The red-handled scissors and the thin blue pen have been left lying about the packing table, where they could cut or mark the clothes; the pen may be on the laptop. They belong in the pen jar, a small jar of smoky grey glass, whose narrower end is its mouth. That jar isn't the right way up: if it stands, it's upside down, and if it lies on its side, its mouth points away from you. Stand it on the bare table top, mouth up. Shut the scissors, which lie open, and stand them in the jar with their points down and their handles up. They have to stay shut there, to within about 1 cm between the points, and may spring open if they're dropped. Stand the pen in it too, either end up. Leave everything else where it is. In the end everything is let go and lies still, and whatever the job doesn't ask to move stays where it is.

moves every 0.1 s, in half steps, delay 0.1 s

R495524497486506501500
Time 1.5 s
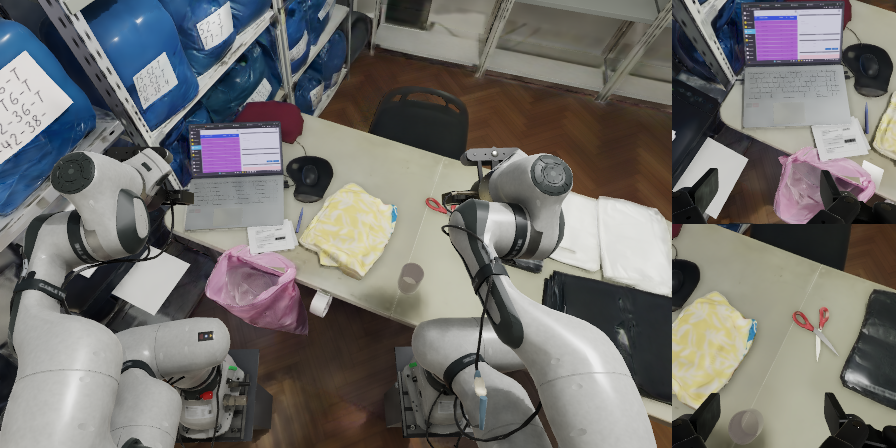C560 R585697379497588547600501505089e579647229 L401695377499589546600500501089e425645229

R491546492472514499500
R486566489458520500500
R483574490451524500500
R484572492448526501500
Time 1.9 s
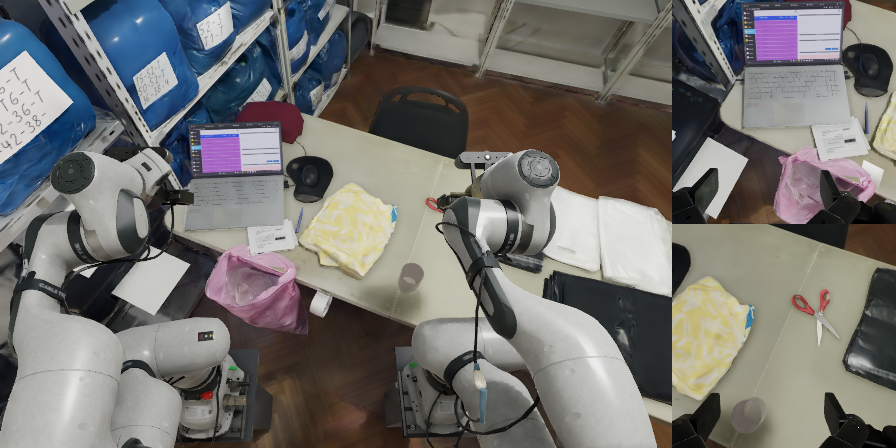C560 R583705377500594535600501498089e579642235 L401695377499589546600500501089e425645229

R486568496446526504500
R486566496446526507500
R488566497446526507500
R488566497445528509500
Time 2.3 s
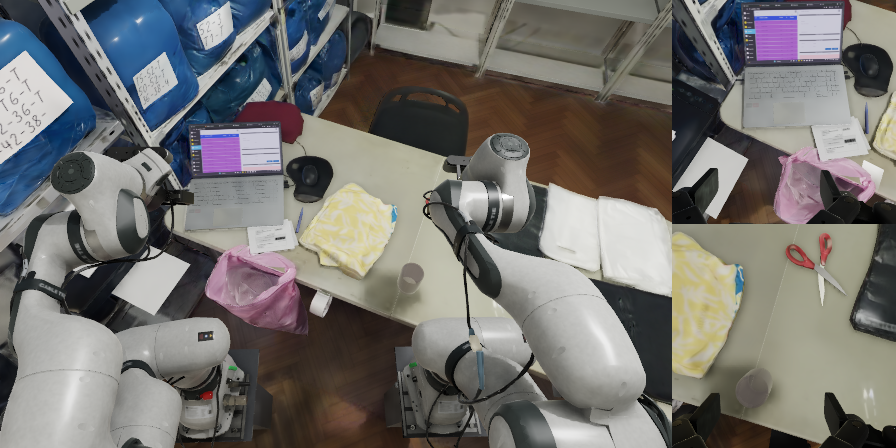C560 R581717375500599511599501487089e577631250 L401695377499589546600500501089e425645229

R486566496445528509500
R485566498446528512500
R482566498448528513500
R482568498448528513500
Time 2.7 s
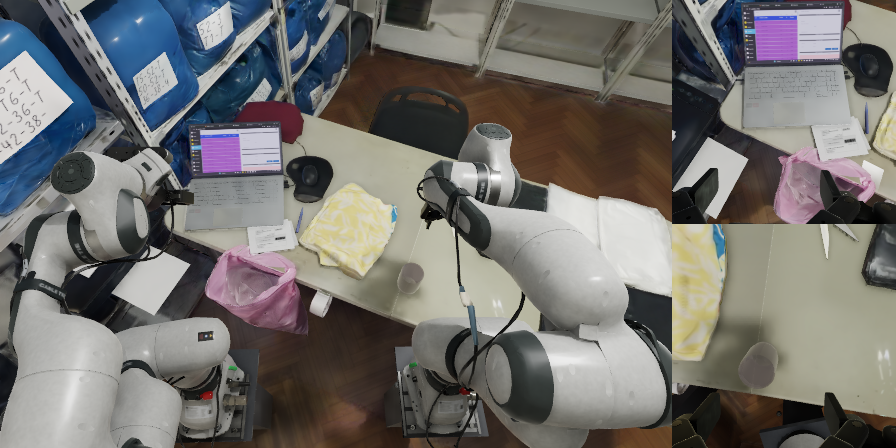C560 R578728373496599489597501476089e577623266 L401695377499589546600500501089e425645229

R482568498448528515500
R484568500449528518500
R484568500449528518500
R486568501450528521500
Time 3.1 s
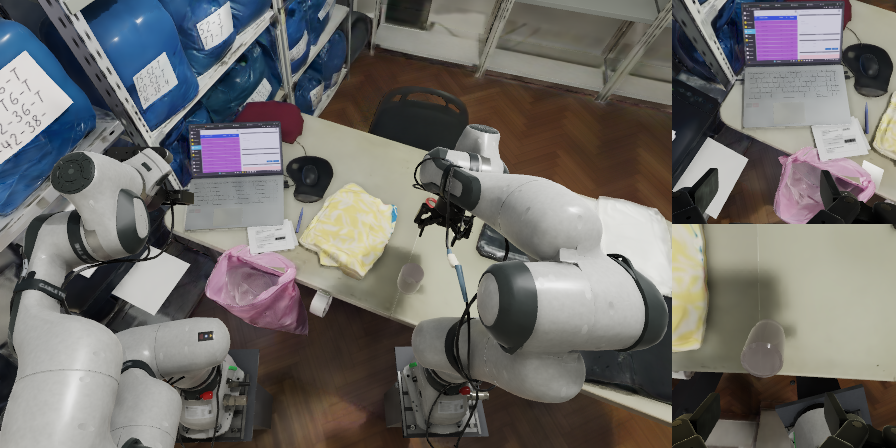C560 R575739371487594468593501464089e577619288 L401695377499589546600500501089e425645229

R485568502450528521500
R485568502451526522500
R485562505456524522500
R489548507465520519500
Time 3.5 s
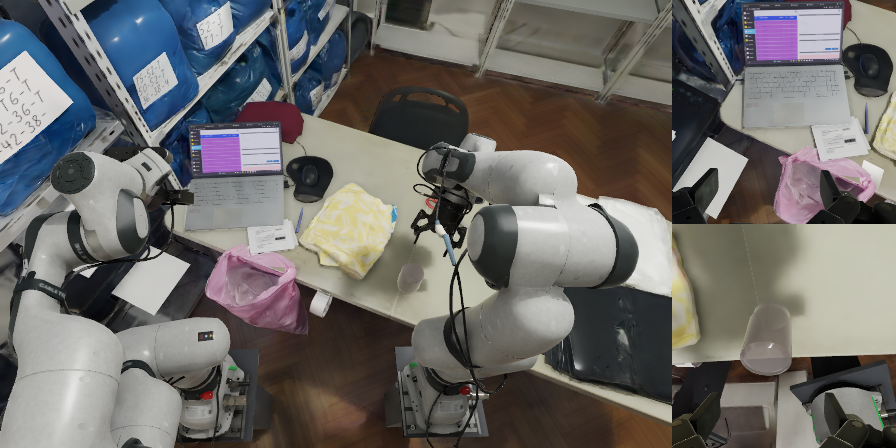C560 R573751369473582450588500453089e578621309 L401695377499589546600500501089e425645229

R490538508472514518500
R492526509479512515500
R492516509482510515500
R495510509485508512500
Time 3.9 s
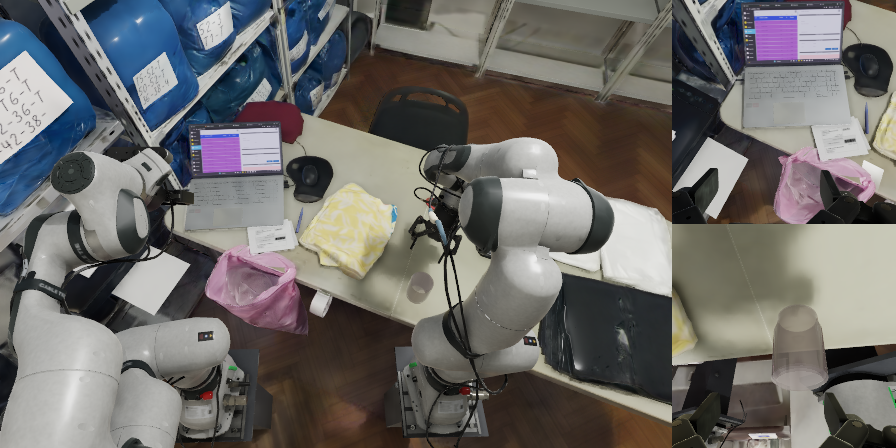C560 R571760369463572441584499446089e580626325 L401695377499589546600500501089e425645229

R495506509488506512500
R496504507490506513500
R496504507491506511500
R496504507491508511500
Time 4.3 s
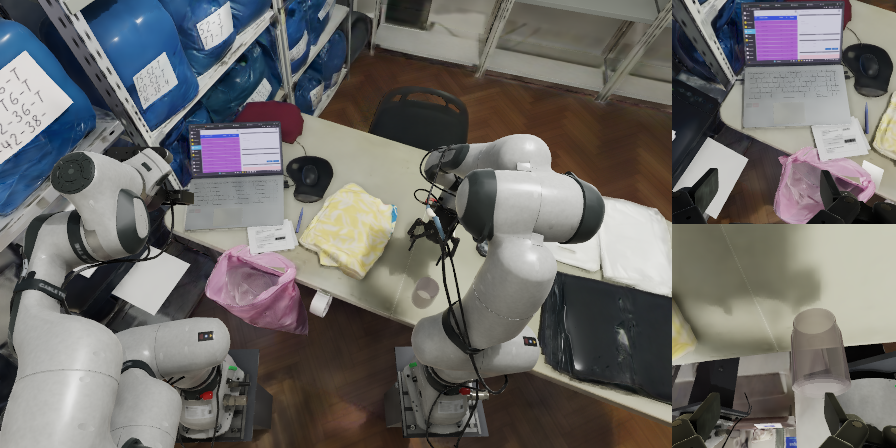C560 R570763369460569439583498444089e581628330 L401695377499589546600500501089e425645229

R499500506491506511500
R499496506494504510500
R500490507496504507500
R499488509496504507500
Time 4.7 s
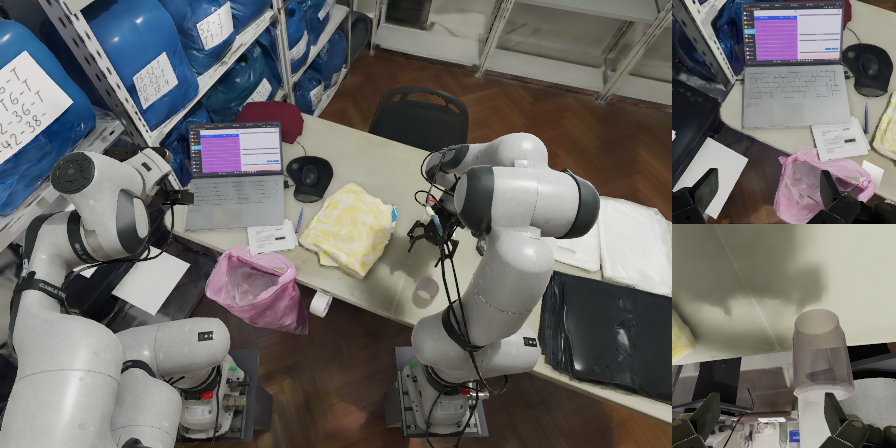C560 R570765368458566438582498443089e581630333 L401695377499589546600500501089e425645229

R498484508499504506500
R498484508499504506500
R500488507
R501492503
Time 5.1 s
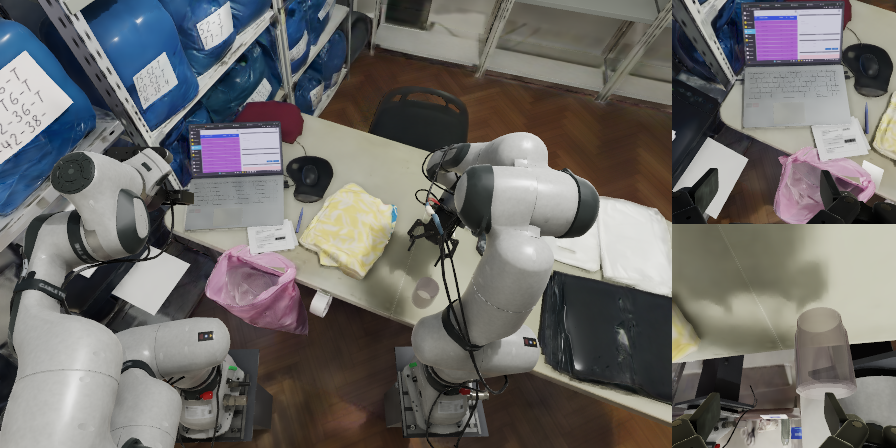C560 R570764369456565438581500442089e582630334 L401695377499589546600500501089e425645229

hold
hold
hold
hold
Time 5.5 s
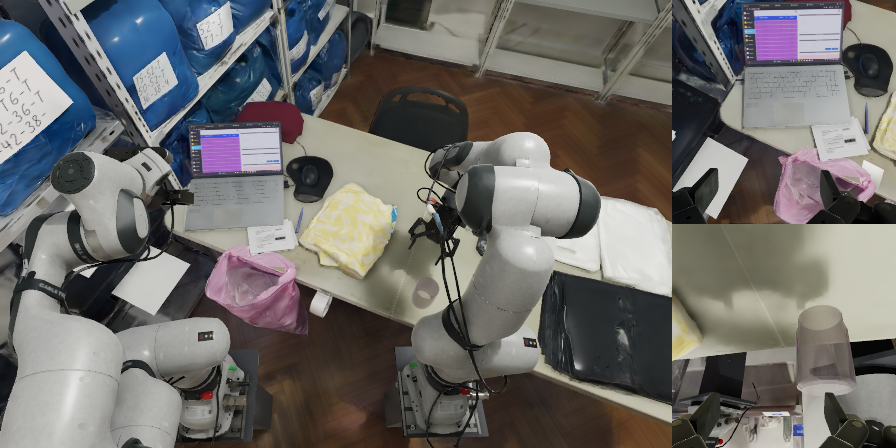C560 R570763369455564438581501441089e582630333 L401695377499589546600500501089e425645229

R521504480
R545506462
R549506455
R556512438
R554516427
R535528428
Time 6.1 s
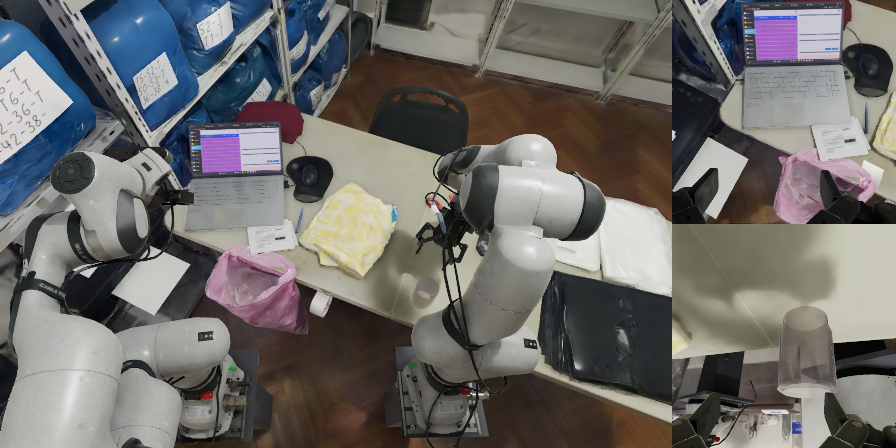C560 R576764365453563438580501440089e584630333 L401695377499589546600500501089e425645229

R517538430503498495500
R497546440504496493500
R488548446504496493500
R489536460504496493500
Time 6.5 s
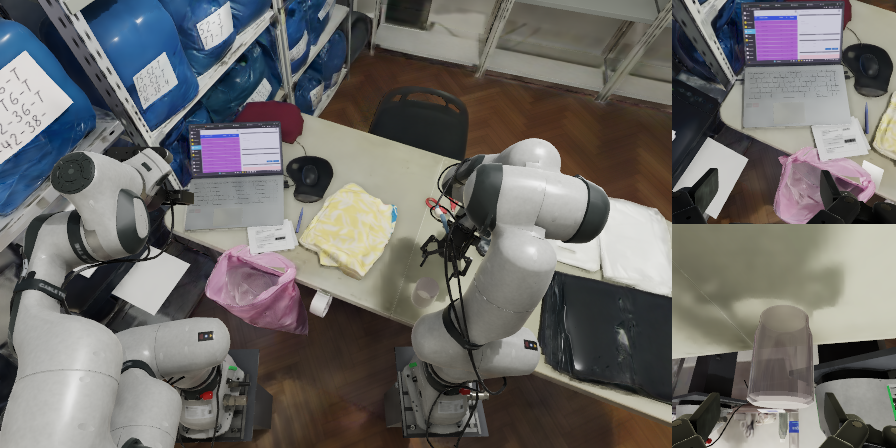C560 R578770355452562438580501440089e585630333 L401695377499589546600500501089e425645229

R487534468506496494500
R485532475506496494500
R482532475505496496500
R485526482505498496500
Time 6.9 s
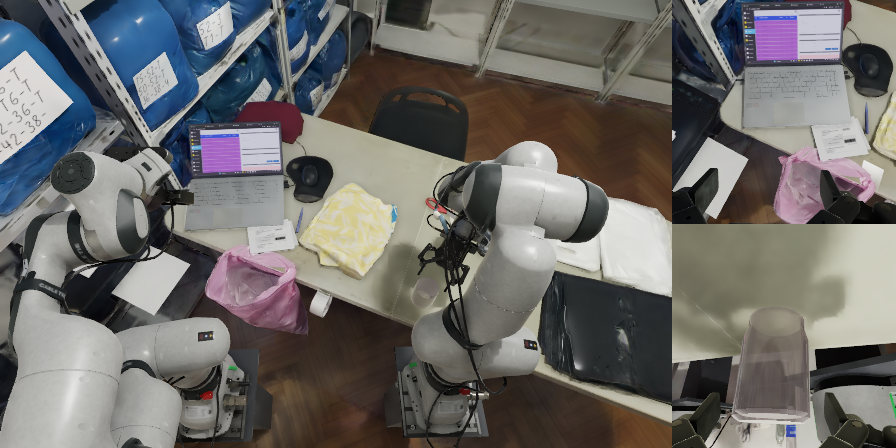C560 R577773352453562437580500440089e585630333 L401695377499589546600500501089e425645229

R487524483505498496500
R488524485505498496500
R488524485505498496500
R486524484505498496500
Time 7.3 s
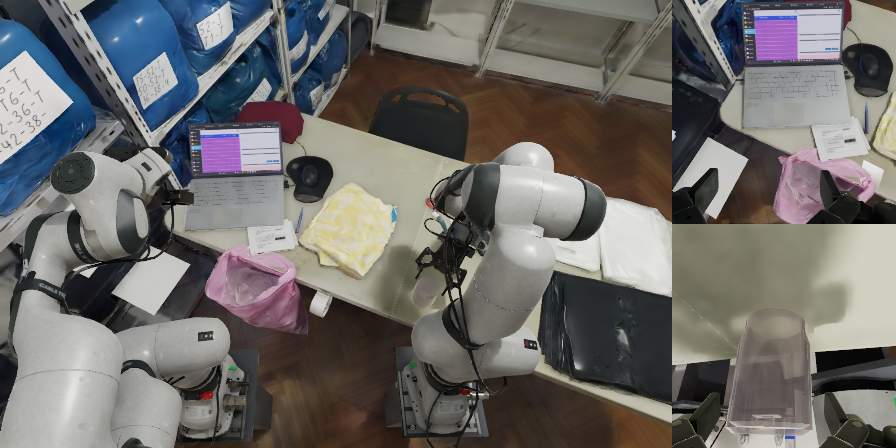C560 R575776349454562437580500441089e584631334 L401695377499589546600500501089e425645229

R487524483505498496500
R489522484505498496500
R491518488505500496500
R494514491505500496500
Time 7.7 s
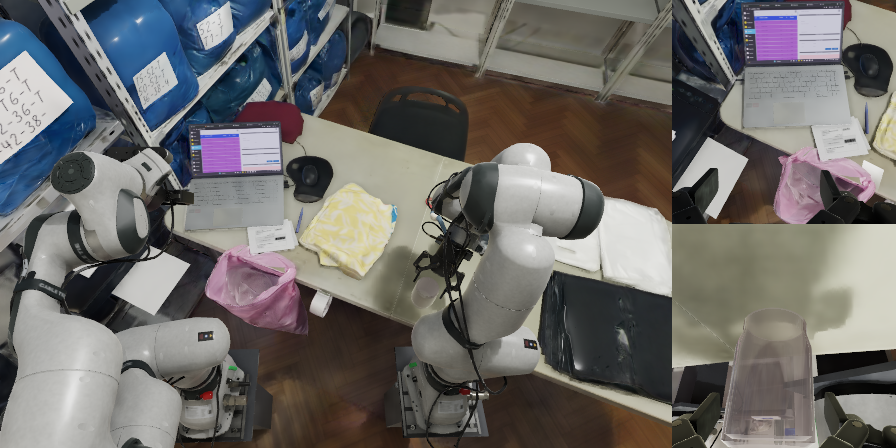C560 R574778348454562437581500441089e584631335 L401695377499589546600500501089e425645229

R494512494507498497500
R496510495507498497500
R496510495505498496500
R496506495
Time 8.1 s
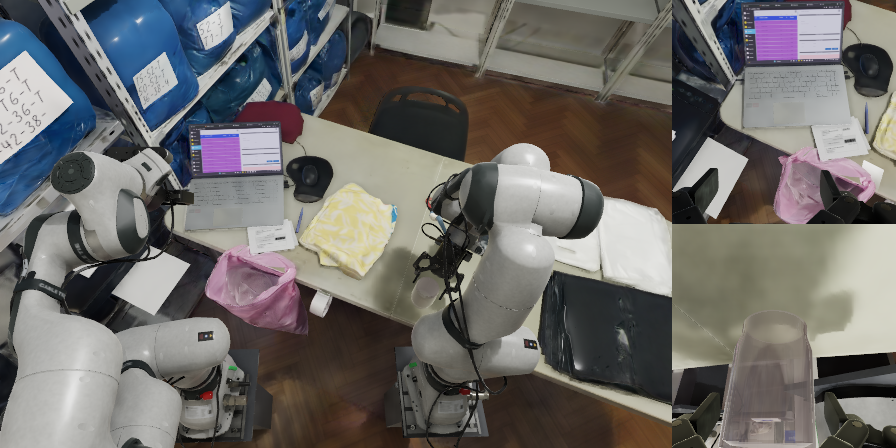C560 R574779347454563437581500441089e584631335 L401695377499589546600500501089e425645229

R495502497
hold
R499496502
R502494501
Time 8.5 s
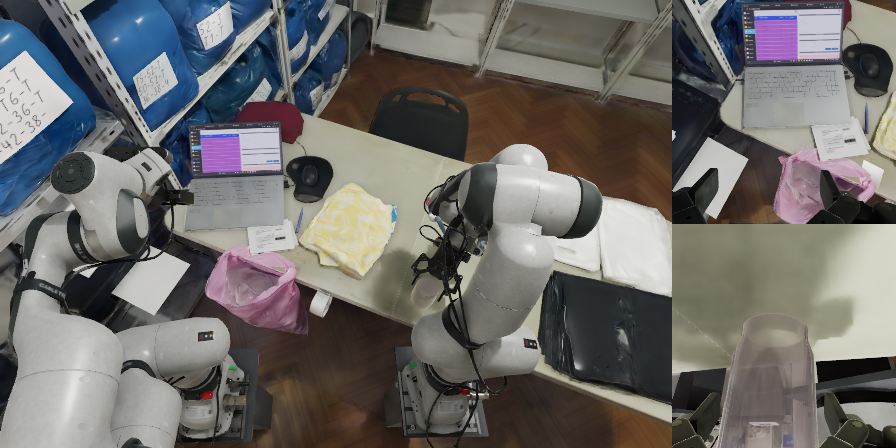C560 R573780347455564437581500442089e583631335 L401695377499589546600500501089e425645229

R502494501
R500494500
hold
hold
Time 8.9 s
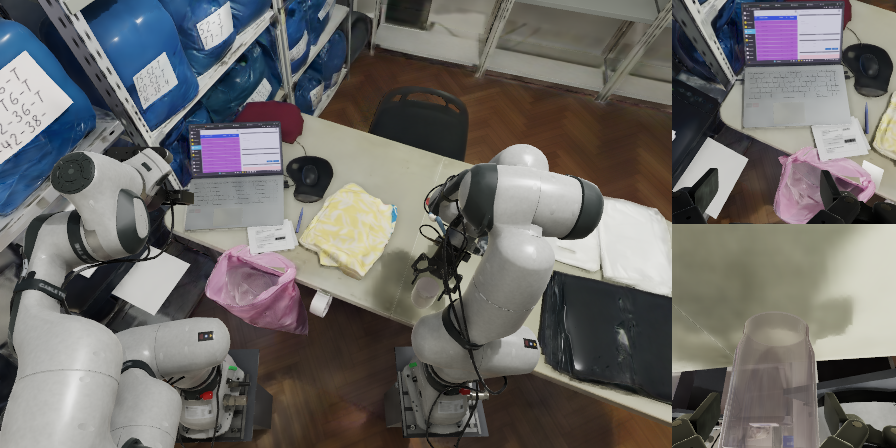C560 R573779347455565438581500442089e583631334 L401695377499589546600500501089e425645229

hold
hold
hold
R503502499500502500460
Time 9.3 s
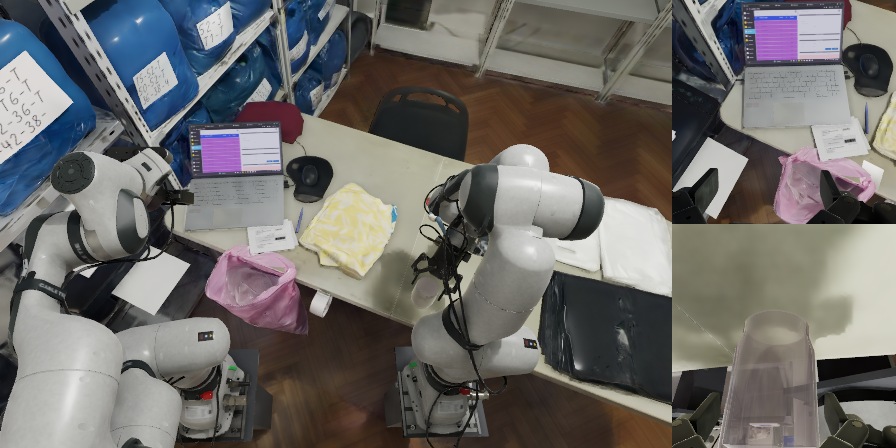C560 R573779347455565438581500441089e583630333 L401695377499589546600500501089e425645229

R503502499499500502460
R502502501499500502460
R502500501499500502460
R502502501499500502460
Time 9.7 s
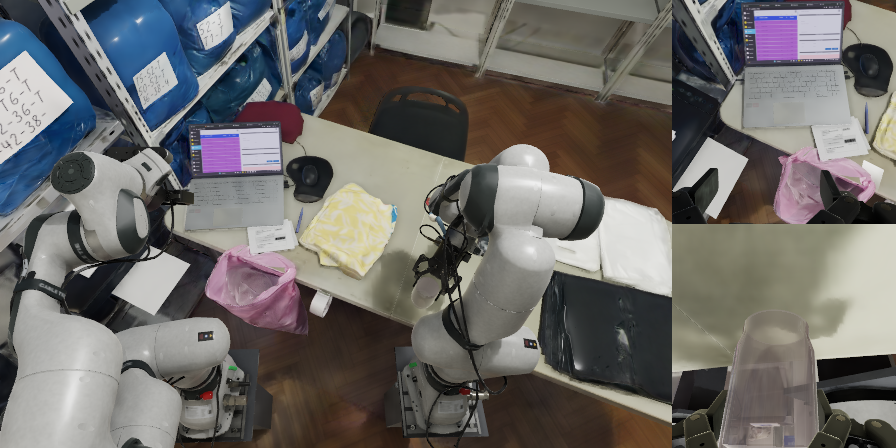C560 R573779347455565438581500441074e583630333 L401695377499589546600500501089e425645229

R502502501499500502460
R502502501500500500460
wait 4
R500476504
R499452509503500499490
R500438535511504493490
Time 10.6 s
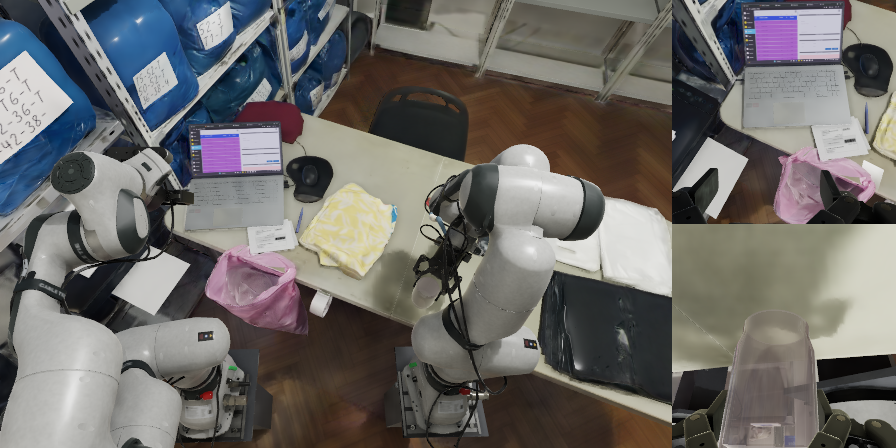C560 R573779347455565438581500441074e583630332 L401695377499589546600500501089e425645229

R497428562518506485490
R497428571523508481490
R493436580528508477490
R490450585530508474490
